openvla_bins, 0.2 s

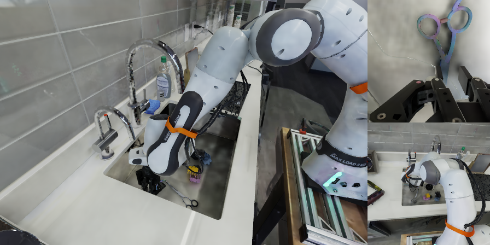R -145 290 719, -20 90 39, 82 37 -43, 28. Camera 688, 5 -80 -60

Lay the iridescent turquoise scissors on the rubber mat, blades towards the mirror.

128 128 128 128 128 128 82
